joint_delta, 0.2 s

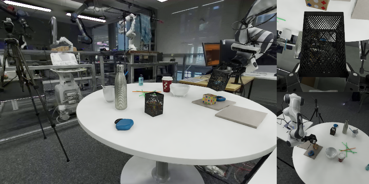R joints -12 32 -37 -109 60 76 15, 470 -184 202, 15 88 -45, -97 6 -22, 71. Camera 71 625 300, 82 -51 -26, -53 -85 1

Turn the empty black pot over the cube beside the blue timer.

R442569529566541439490460
